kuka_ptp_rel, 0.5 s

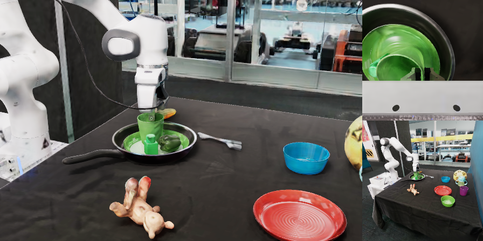R joints -1 -19 15 -155 -1 139 44, 385 82 82, 2 -8 -100, -26 96 -8, 5. Camera 913 -956 528, -36 86 -37, 92 39 0

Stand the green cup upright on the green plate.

PTP_REL {A1 0.42, A2 -0.14, A3 -0.45, A4 0.00, A5 -0.10, A6 -0.20, A7 0.02}
GRIP(0.0)
